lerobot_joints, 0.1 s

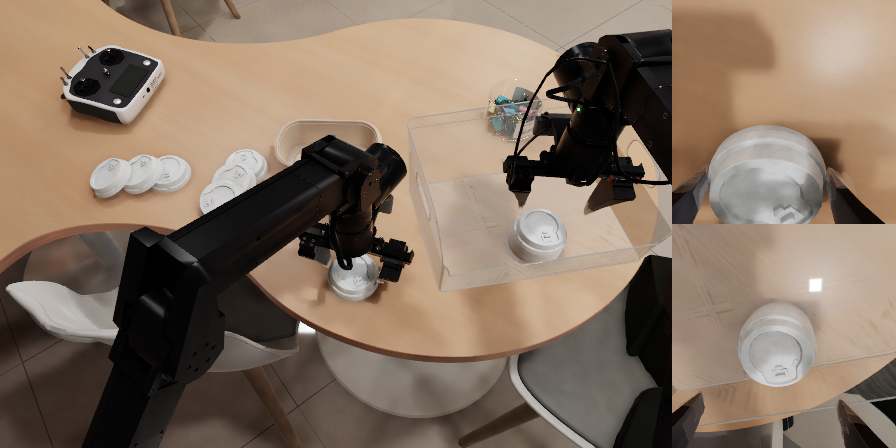R joints 4 123 121 -85 -1 9, 427 -279 114, -1 0 -100, -12 -99 0, 87. L joints -40 136 120 -70 -1 -19, 379 9 19, 2 -2 -100, -33 -95 1, 80. Camera 2 2 699, 56 4 -83, 1 -100 -5
{"right_j1.pos": 3.9, "right_j2.pos": 123.3, "right_j3.pos": 120.8, "right_j4.pos": -84.8, "right_j5.pos": -0.7, "right_j6.pos": 9.4, "right_grip.pos": 99, "left_j1.pos": -40.0, "left_j2.pos": 135.8, "left_j3.pos": 120.1, "left_j4.pos": -70.0, "left_j5.pos": -0.6, "left_j6.pos": -19.0, "left_grip.pos": 92}

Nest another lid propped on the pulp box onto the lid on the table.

{"right_j1.pos": 3.9, "right_j2.pos": 123.3, "right_j3.pos": 120.8, "right_j4.pos": -84.8, "right_j5.pos": -0.7, "right_j6.pos": 9.4, "right_grip.pos": 100, "left_j1.pos": -40.1, "left_j2.pos": 136.0, "left_j3.pos": 120.5, "left_j4.pos": -70.0, "left_j5.pos": -1.1, "left_j6.pos": -19.6, "left_grip.pos": 100}
